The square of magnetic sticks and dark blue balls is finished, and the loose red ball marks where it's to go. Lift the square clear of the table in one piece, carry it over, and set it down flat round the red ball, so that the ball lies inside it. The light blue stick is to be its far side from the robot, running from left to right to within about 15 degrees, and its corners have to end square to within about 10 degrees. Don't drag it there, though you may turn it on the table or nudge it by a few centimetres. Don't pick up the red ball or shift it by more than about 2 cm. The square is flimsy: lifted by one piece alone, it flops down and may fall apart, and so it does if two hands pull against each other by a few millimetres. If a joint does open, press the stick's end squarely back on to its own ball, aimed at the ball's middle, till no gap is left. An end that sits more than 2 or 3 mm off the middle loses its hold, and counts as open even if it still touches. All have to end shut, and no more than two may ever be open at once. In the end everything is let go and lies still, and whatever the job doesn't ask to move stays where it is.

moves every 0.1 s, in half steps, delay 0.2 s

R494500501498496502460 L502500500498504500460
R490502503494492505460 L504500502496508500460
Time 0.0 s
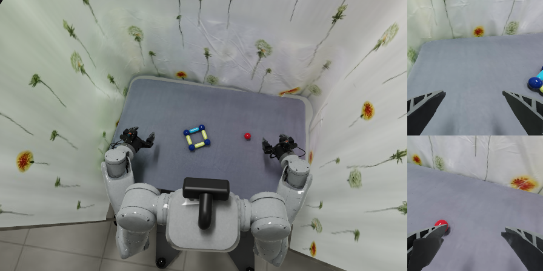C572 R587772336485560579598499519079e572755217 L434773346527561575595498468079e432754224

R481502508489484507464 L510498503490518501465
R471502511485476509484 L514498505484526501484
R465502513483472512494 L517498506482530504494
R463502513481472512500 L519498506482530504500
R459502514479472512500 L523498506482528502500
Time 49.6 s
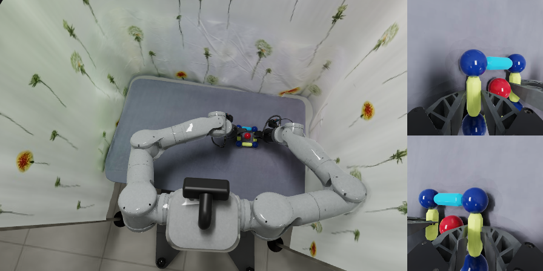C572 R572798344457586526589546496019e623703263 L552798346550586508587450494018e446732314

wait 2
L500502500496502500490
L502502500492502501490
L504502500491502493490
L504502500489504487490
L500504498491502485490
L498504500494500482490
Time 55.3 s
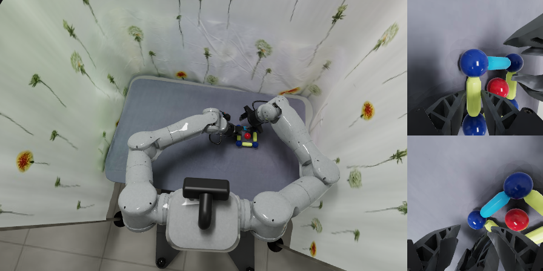C572 R554790357464593506551525418043e610719282 L552799346560580500580440496018e443734313

R490520497
R494514499
R494514501
R492514501
R494514499e489524495
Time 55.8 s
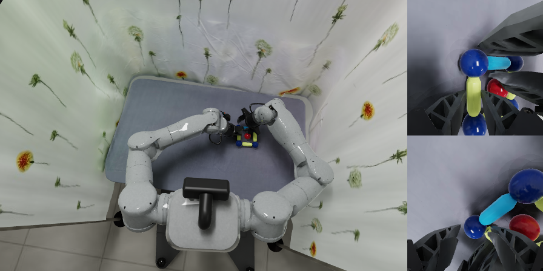C572 R552794357464593506551525417043e608724282 L552799346560580500580440496018e443734313

R494512499e487526495
R490512499
R494512499
R496510500
R496506498
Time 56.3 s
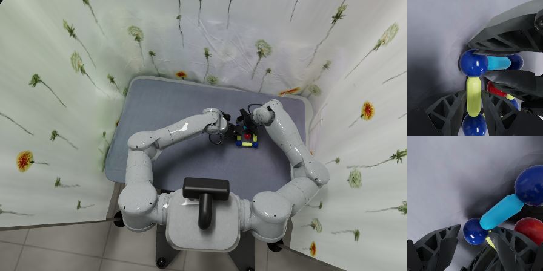C572 R551797357464593506551525417043e606727282 L552799346560580500580440496018e443734313

R498504498
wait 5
R498500498
R498500496
R498500496500500500493
R498500498500500500493
R498500498500500502486
R496498500500500502486
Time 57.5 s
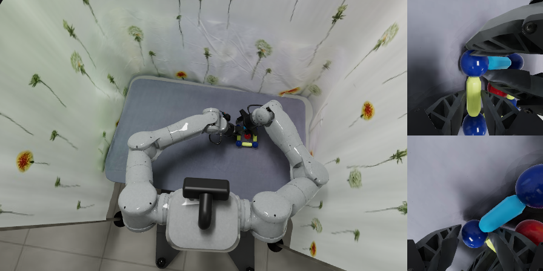C572 R551798357464593506551524417037e606728282 L552799346560580500580440496018e443734313

R496498500500500502486
R496498500500500500493
R498498500500500500493
R498498500500500500493
hold
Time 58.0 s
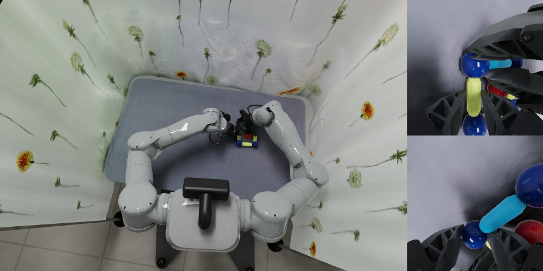C572 R551798357464593506550525417033e606728282 L552799346560580500580440496018e443734313

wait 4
R498498502500502502490 L500498500502498500490
R499498506500506502490
R499500506500508500490 L500498498504498500490
R501500506500508500490 L500498498506498499490
R500502504 L502496496506498499490
R502502504e493516495 L502496496506498499490
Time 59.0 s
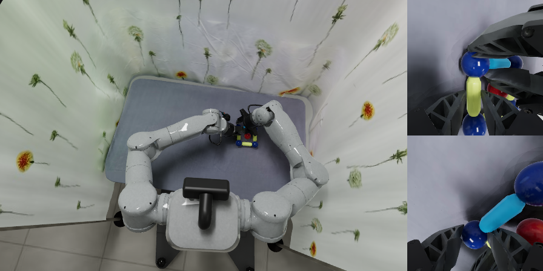C572 R551797358464593507547525415033e605728282 L552798347560580504580440496018e442734312

R506504501e493516493 L498498498506496499490
R508506499 L496500498
R512508499 L496502498
R512506501 L496502498
R512504501 L496502500
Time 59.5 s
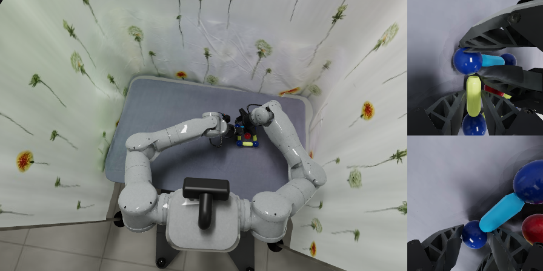C572 R550797358463593507546525415033e605730281 L553797346561579507580440495018e441734312

R508502499
R504502500
hold
hold
hold
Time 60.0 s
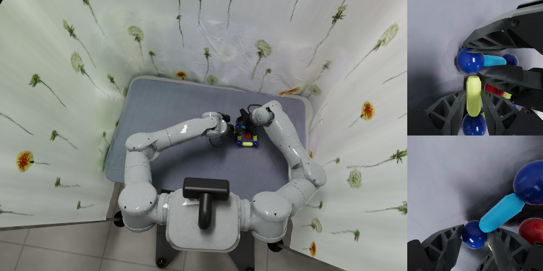C572 R551798358464593507546525415033e605730281 L552797346560579507580440496018e440734312

hold
L500500498502498500490
R502500498 L500500500
R502500498500498500490 L500500498
R502500498500496500490 L500500500500498500490
R500500496
R500498496500496500490
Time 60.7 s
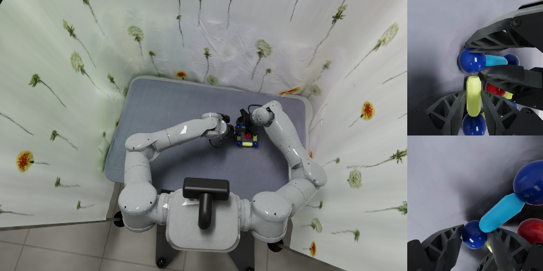C572 R551798358464593507547525415033e605730281 L552798346560579508580440496018e440735311

hold
hold
hold
hold
R498498498500496500490
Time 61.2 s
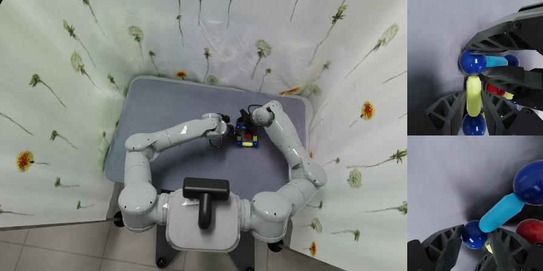C572 R551798357464593506549525416033e605730281 L552798346560579509580440496018e440735311

R498500496500492500490
R498500496500492500490
R500500496500492500490
hold
hold
hold
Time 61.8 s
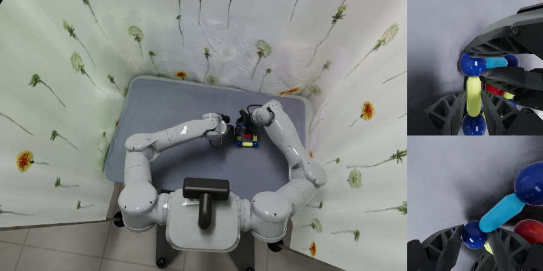C572 R551798356464593505553525419033e605729281 L552797346560579508580440496018e440735311

hold
R498500496
R498500496500498500490
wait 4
R500500498500498500514
R500500498500498500508
R500502500500500500505
hold
